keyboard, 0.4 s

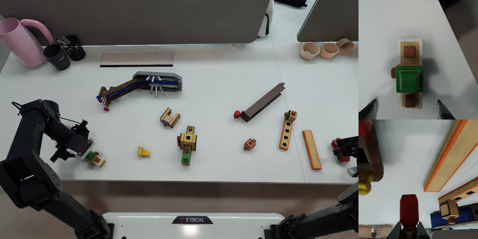R 544 767 294, -14 83 55, -98 -4 -18, 17. L -395 776 279, 22 97 -14, -51 -1 -86, 55. Camera 865, -4 89 46, 100 4 0

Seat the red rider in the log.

R> d20 f2 s10 i4 e3 x17
